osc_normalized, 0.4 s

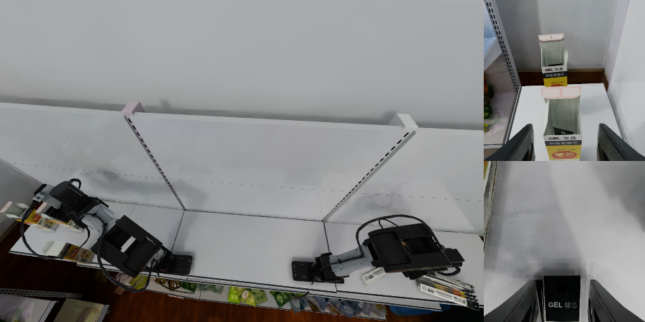R 49 -651 22, 11 -25 -96, -92 -38 -1, 38. L 130 697 257, 8 96 -28, 100 -9 -2, 45. Camera -121 -12 882, 62 3 -78, 5 -100 0

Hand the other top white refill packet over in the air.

[0.000, 0.000, 0.000, 0.000, 0.000, 0.000, 0.22, 0.001, 0.000, 0.006, 0.000, 0.000, 0.000, 0.07]
